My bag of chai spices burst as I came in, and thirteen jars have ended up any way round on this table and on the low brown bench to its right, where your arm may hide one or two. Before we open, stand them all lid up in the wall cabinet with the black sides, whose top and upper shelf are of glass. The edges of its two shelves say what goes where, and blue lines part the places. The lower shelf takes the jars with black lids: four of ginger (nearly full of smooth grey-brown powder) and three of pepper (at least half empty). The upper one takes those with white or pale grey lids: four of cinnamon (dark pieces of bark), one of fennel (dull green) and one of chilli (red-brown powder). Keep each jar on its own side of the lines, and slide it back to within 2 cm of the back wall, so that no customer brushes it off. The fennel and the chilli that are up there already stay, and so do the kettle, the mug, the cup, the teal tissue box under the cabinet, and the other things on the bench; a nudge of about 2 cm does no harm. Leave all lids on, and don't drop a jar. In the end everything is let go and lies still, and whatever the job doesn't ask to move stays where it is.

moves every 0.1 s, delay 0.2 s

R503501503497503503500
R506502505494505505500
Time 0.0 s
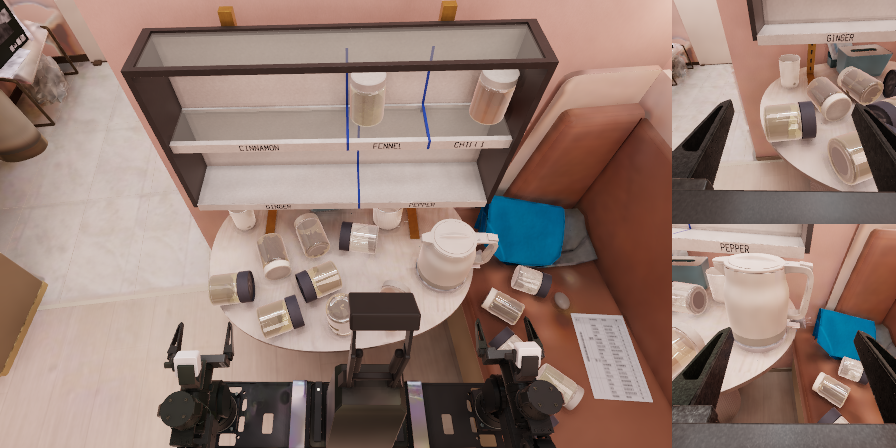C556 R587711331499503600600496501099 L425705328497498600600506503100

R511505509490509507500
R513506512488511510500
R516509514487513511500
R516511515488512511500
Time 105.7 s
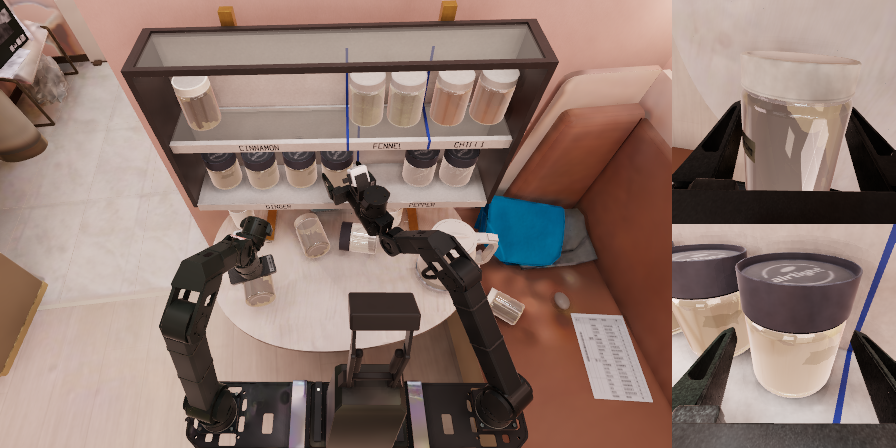C556 R500696429459497591591501541094 L442736370494596526595498530079

R506510475497498496505
R510511470496497493505
R511510467496497492500
R508511470495495490500
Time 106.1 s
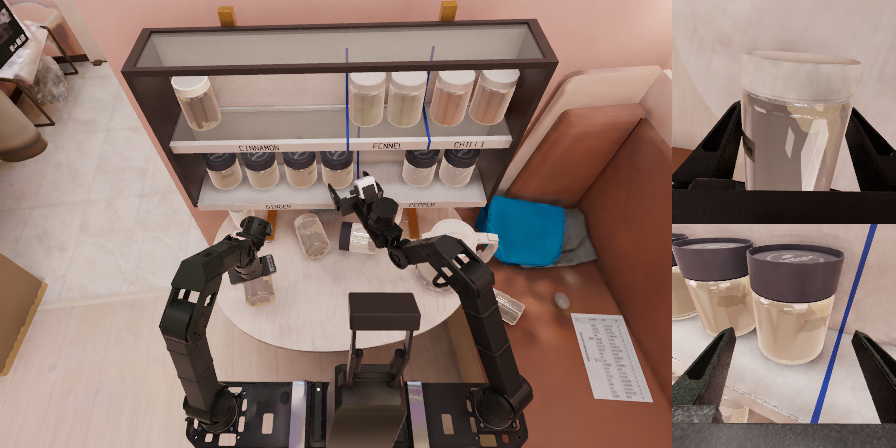C556 R504697419458501591591498542098 L442736370494596526595498530079

R506517472493493485500
R506521473492492482500
R506521473492492482500
R506521474491492481500
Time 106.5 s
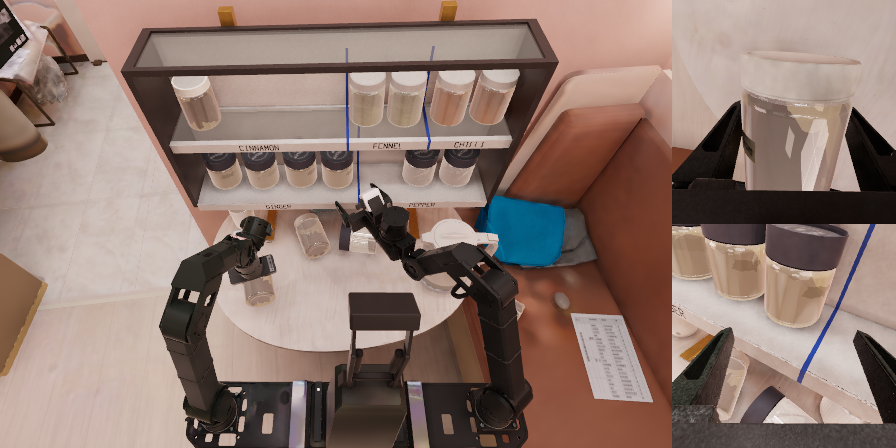C556 R508700408452513587586486549098 L442736370494596526595498530079

R506521474491491481500
R506521476492490482500
R507523477492491482500
R508526481491491482500
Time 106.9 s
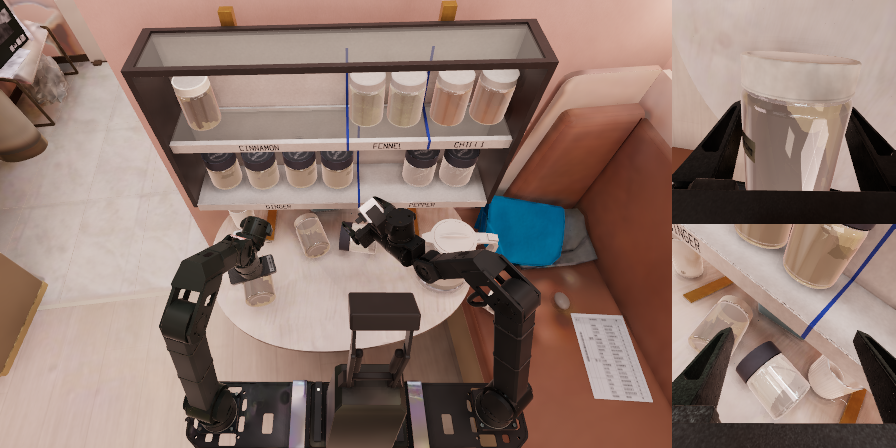C556 R511705399448533579574470561098 L442736370494596526595498530079

R508527484491490482500
R509526490491491483500
R510526493491491483500
R510527496491490483500
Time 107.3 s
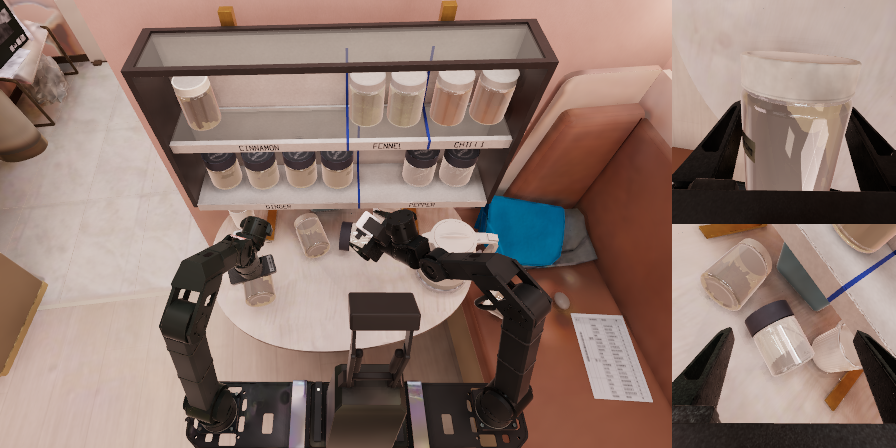C556 R515715392450556566554460574098 L442736370494596526595498530079

R510530498491490483500
R511529502491491483500
R510524505492492485500
R507517506494494490500
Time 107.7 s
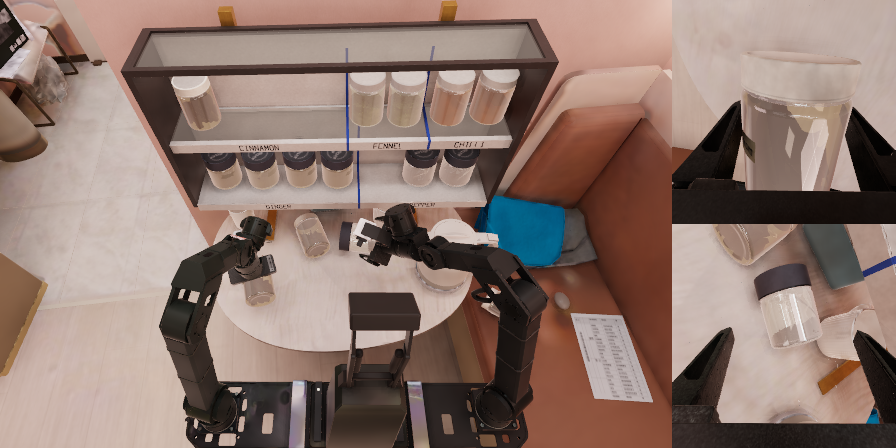C556 R518723392455571555536457583098 L442736370494596526595497530079

R505512507496495493500
R505510506497496493500
R505510506497497494500
R504510505496497495500
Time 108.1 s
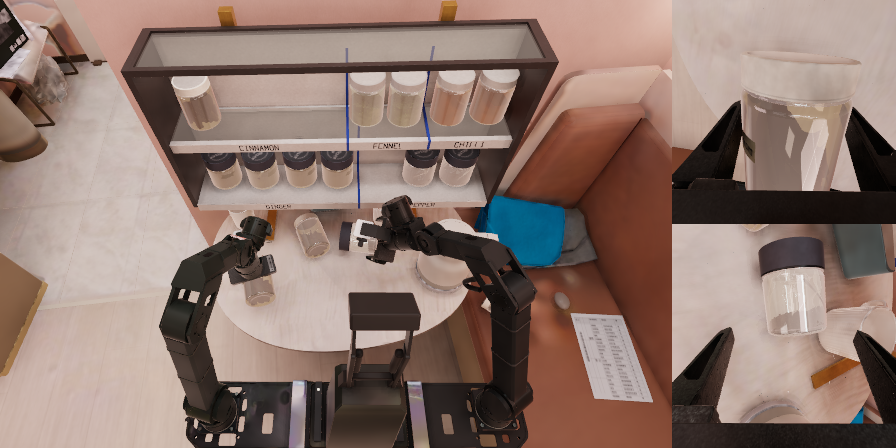C556 R520726395460577549524457587098 L442736370494596526595497530079

R504509505496497495500
R504509505497496495500
R504509505497496495500
R503508502497498496500
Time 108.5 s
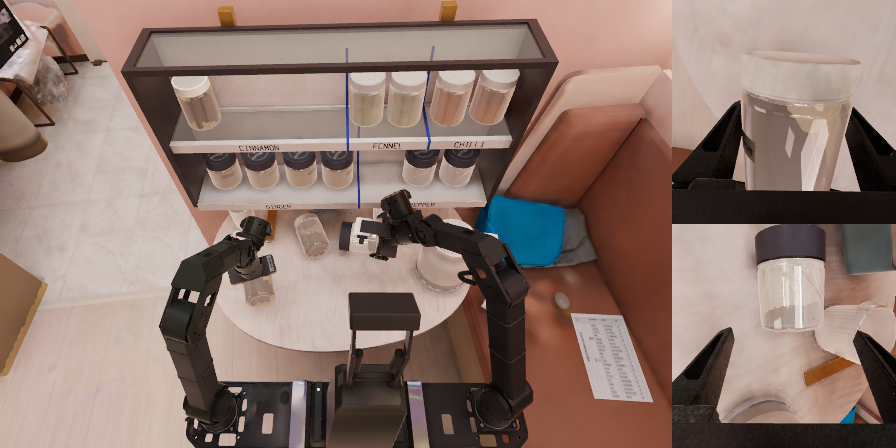C556 R522727397462581546518458589098 L442736370494596526595497530079

R501507500498500498500
R500506498
R500506498
R500506498
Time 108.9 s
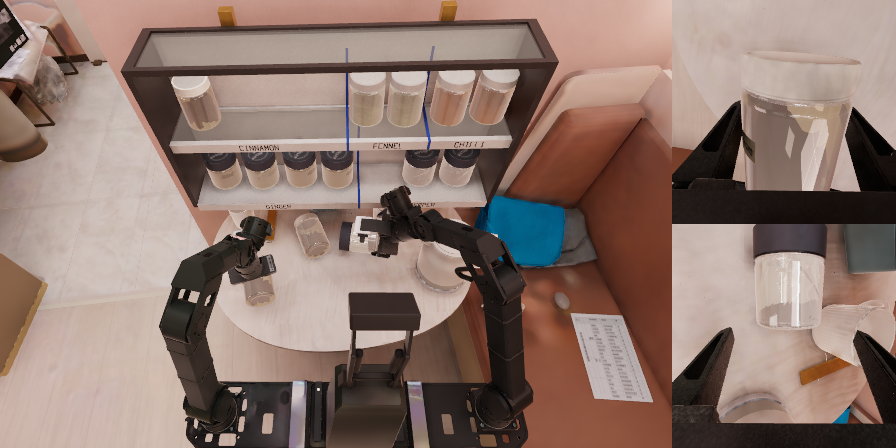C556 R523728398464582545516458590098 L442736370494596526595497530079

R501507498
R500506498
R500503499
R500502499
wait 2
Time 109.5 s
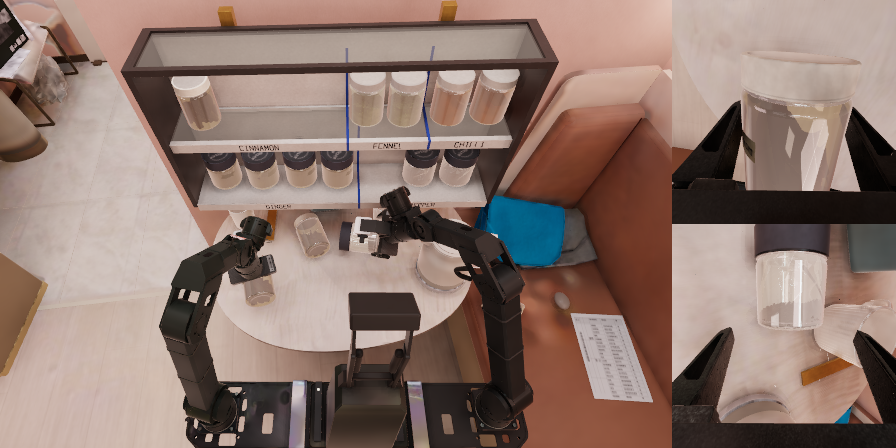C556 R522729398464582544516459590098 L442736370494596526595497530079

R497508503
R494516508
R490526513
R488531515
R487530516
R488525515
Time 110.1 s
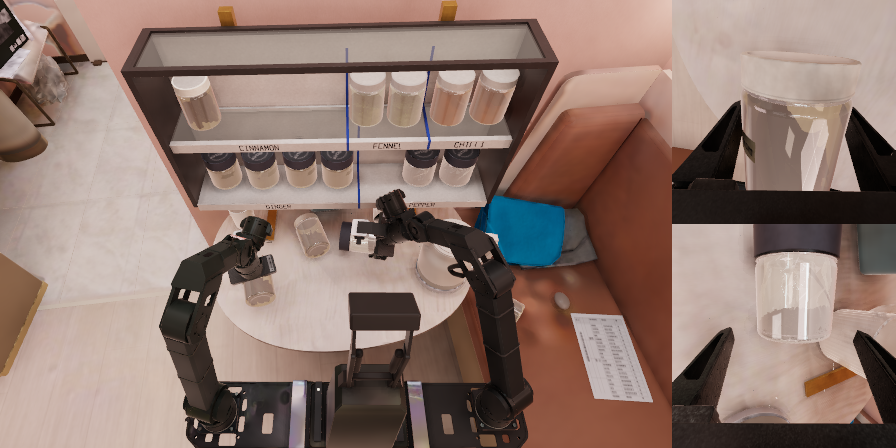C556 R519740403465583543515460590098 L442736370494596526595497530079

R489521514
R490517512
R491515510
R494508506500500501460
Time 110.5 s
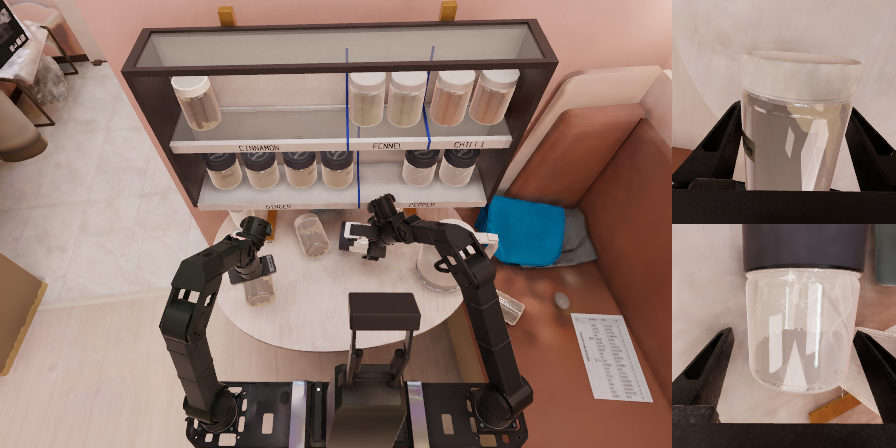C556 R516748407465583543515460590098 L442736370494596526595497530079

R496502503500500501460
R498498501501500501460
R498497500501500501460
R503492495500500500460
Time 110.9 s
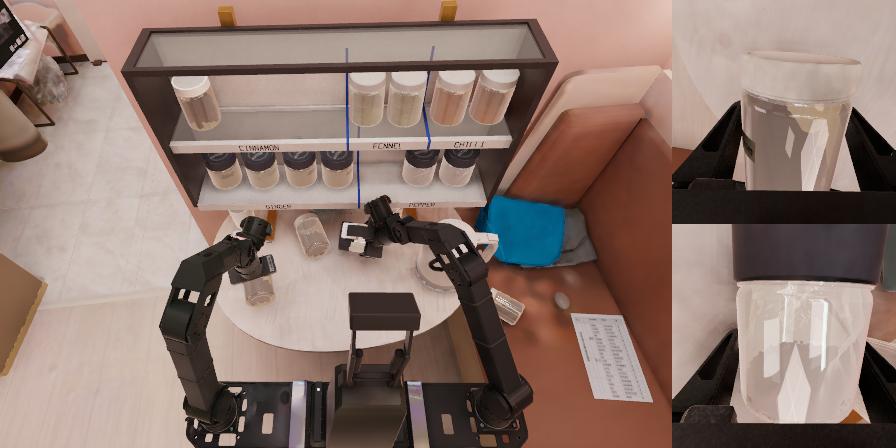C556 R515750409465583543515460590084 L442736370494596526595497530079

R507487489500499500460
R510484486
R510485488
R508488491
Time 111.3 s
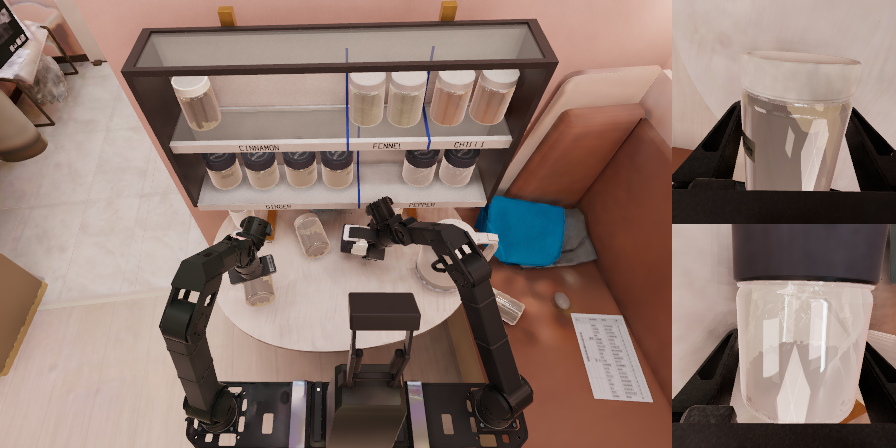C556 R518749404466584541514461591084 L442736370494596526595497530079

R507491494
R507492496
R506492496
R505491497
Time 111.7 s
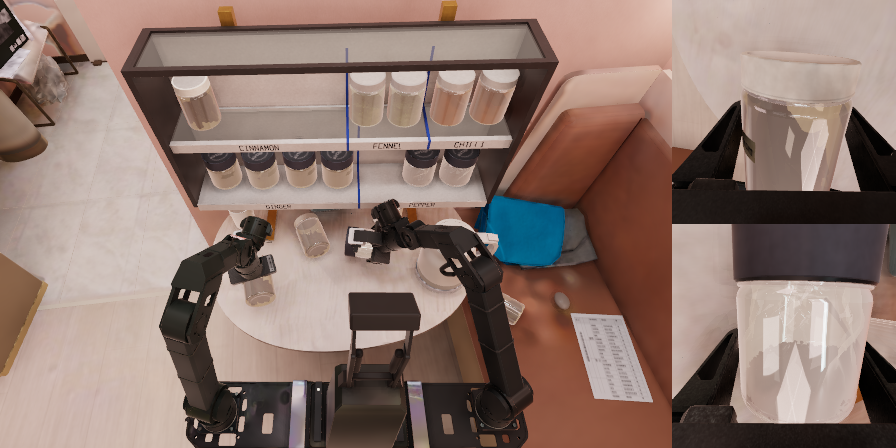C556 R520746401466584541514461591084 L442736370494596526595497530079

R505491497
R505492497
R504493499
R502494501
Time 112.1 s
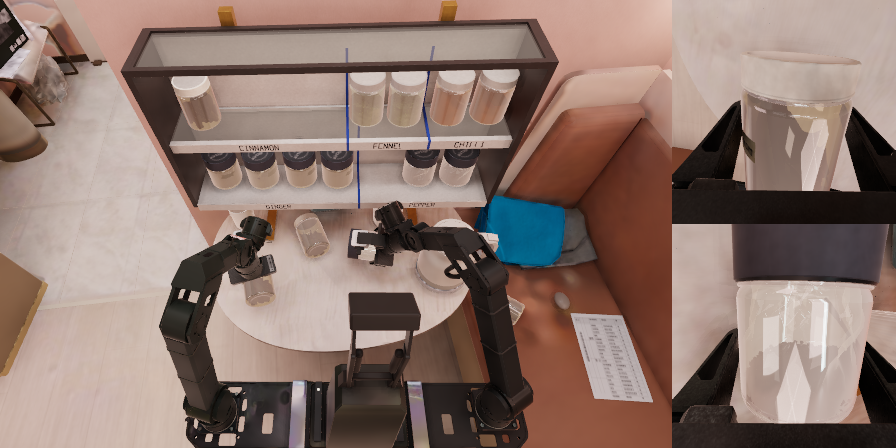C556 R522745399466584542514461591084 L442736370494596526595497530079

R501495503
R501495503
R501495503
R500495503
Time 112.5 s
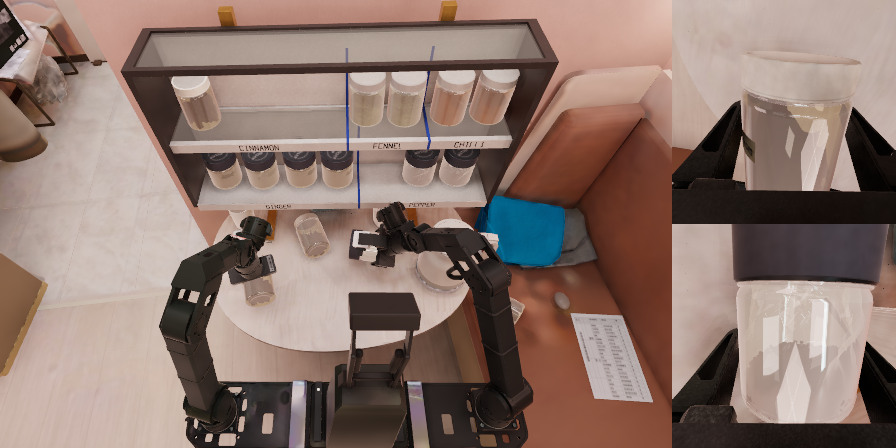C556 R522745398466584541514461591084 L442736370494596526595497530079

R500496502
R500497501
R500498501
hold
hold
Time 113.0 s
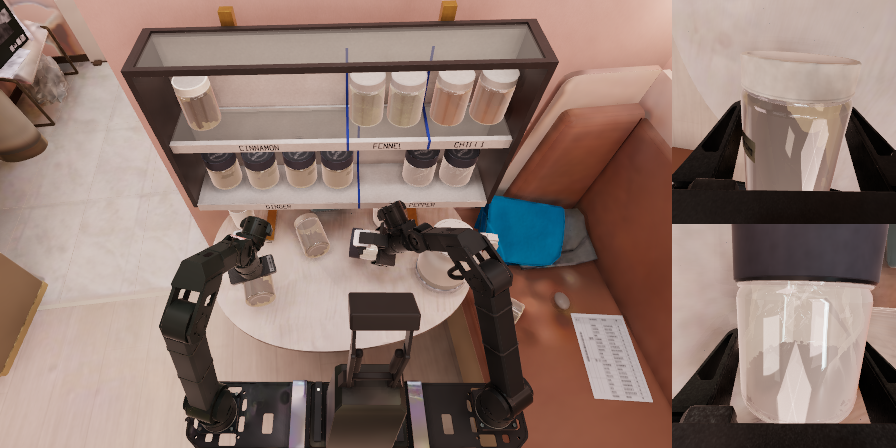C556 R522744399465584542515460591084 L442736370494596526595497530079

hold
R499499495499504501490
R498498490497507502490
R496497481495511503490
R495498474493514503490
R495498470492514503490
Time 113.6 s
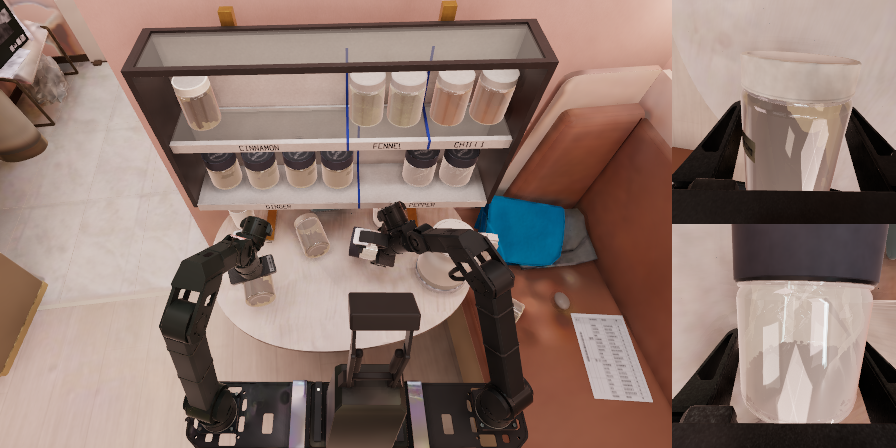C556 R522743396467584543526464590084 L442736370494596526595497530079

R495498469492514504490
R495497469492515504490
R495498469492515503490
R495498469492515503490
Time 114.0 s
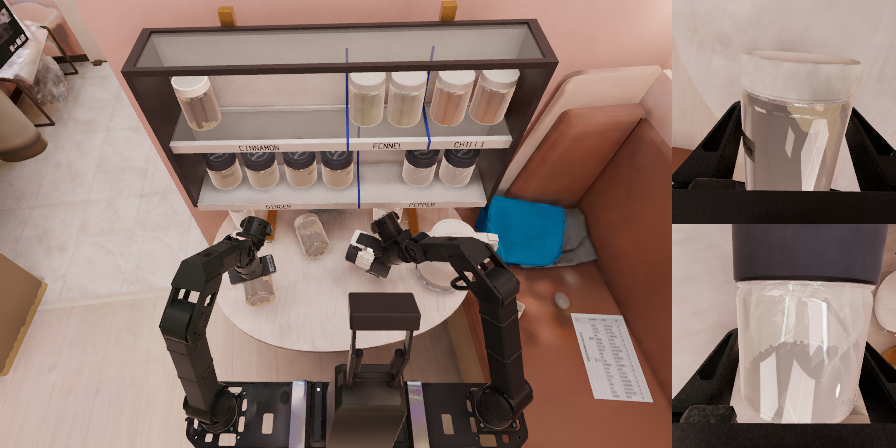C556 R521741384472587540551478583084 L442736370494596526595497530079

R496498469493515504490
R496498470493515504490
R497500469492515503490
R497505473493512502490
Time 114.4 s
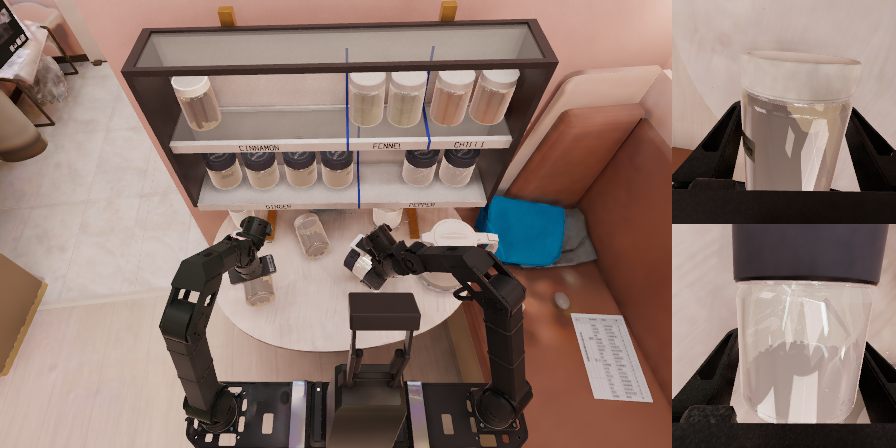C556 R519740373475589538571490569084 L442736370494596526595497530079

R497509477495510502490
R499518486497506501490
R500524493
R501523497
